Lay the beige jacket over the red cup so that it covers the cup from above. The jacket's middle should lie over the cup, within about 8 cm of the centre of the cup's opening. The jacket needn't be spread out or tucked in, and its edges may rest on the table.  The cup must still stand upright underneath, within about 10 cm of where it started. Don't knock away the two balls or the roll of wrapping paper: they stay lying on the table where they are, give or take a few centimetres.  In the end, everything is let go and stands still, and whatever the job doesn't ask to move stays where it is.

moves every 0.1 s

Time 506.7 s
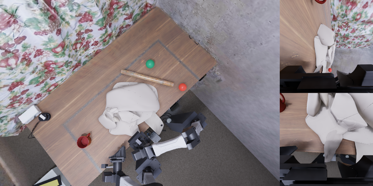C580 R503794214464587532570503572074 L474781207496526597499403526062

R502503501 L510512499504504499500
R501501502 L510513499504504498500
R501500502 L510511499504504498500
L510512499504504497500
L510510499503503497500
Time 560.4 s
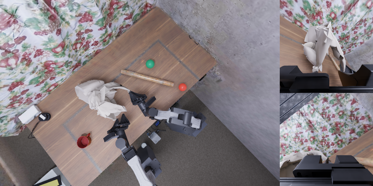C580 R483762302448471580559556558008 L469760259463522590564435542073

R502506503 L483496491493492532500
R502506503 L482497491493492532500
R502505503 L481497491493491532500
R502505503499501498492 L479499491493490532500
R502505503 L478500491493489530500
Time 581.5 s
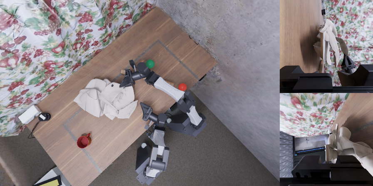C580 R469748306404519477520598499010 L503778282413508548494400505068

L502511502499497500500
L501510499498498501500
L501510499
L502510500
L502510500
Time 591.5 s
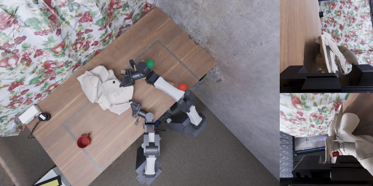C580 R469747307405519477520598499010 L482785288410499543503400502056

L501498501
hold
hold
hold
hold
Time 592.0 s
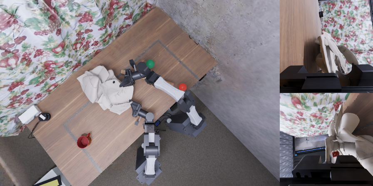C580 R469747307405519477520598499010 L482785288410499543503400503056

hold
hold
hold
hold
hold
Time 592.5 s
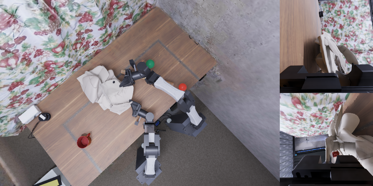C580 R469747307404519477520598499010 L482785288410499543503400503056

hold
hold
hold
hold
hold
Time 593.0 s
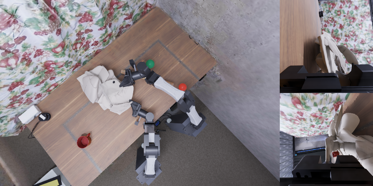C580 R469747307404519477520598499010 L482785288410499543503400503056

hold
hold
hold
hold
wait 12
L498500501500500500494
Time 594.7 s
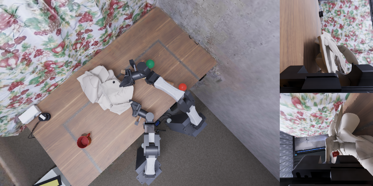C580 R469747307404519477520598499009 L482785288410499543503400503056

L496500502500500500494
L495501503500500500487
R501498502 L493505503
R501498502 L493505503499500500460
R501498502 L493507501498499500461
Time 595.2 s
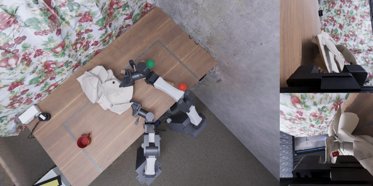C580 R469748306405519477520598499009 L482784289410498544503400501023

R501497501 L493507501498499500472
R501497501 L493506500498499500481
R501497502 L493508499498499500483
R501497501 L493509499497499500483
R501497501 L494509499497499500483
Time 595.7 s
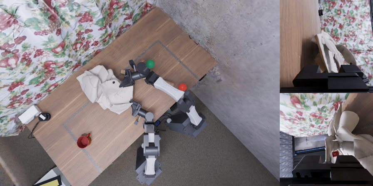C580 R469748306405519477520598499009 L482783290410498544503400500017

R501497501 L495508499497498500490
R501497501 L495508499497498500490
R501497501 L496508499
R501497501 L496508498
R501497500 L497507498
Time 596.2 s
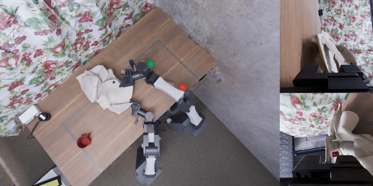C580 R469748306405520477520598499009 L482783290410498545503400500017

R501497500 L497507498
R501498500 L498506499
R501497500 L498506498
R501497500 L498505498
R501497500 L499505498
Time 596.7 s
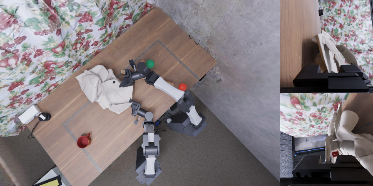C580 R469748306405520477521598499009 L481784290410498544503400501016

R500497500 L499504498
R500497500 L499504498
R500497500 L499503498
R500497500 L499503498
R500497500 L499503498
R500497500 L499503498
R500497500 L500503498
R500497500 L500503498
R500497500 L500503498
R500498500 L500502499
R500498500 L500502499
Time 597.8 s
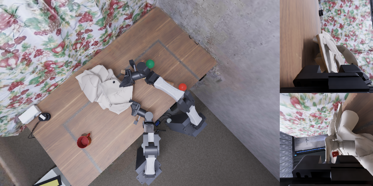C580 R469748306405520477521598499009 L481784290410498544503400501016

R500498500 L500502499
R500498500 L500502499
R500498500 L500502499
hold
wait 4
R498499500
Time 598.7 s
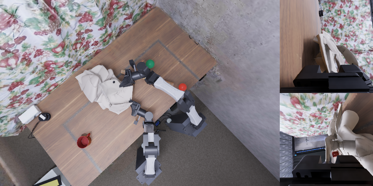C580 R469748306405520477521598499009 L481785290410498544503400501016

R496499499501500500491
R494499499501500499519
R492500498501500498519
R489503497501501498522
R485509499501503496500 L505501502
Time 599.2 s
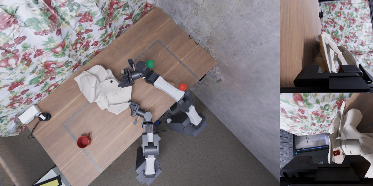C580 R468743305405518474519598501031 L479784289409498541502400501015

R481517500501504494500 L508502503
R479522502501505493500 L508502503499503501490
R482523503501505493500 L508502504499503501490
R483525504501506492500 L508502504499503501490
R483525506501507492500 L506502503499503501490
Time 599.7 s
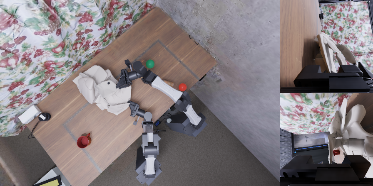C580 R465743303406520471520598502031 L478784288408498540502400500015

R483526506501508492500 L506502504499503500490
R484526507501508493500 L506502504499503500490
R484528508501508493500 L506502503499503500490
R482529509502509493500 L506502503499503500490
R483529509502509493500 L506502503499503500490
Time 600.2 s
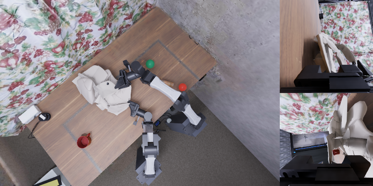C580 R463744302407522470522597501031 L478784288408498540503400501015

R484527509502509493500 L505502503
R486526509502509494500 L504502503
R487525510502509494500 L503502502
R487525510502509494500 L502502501
R488525511502509494500
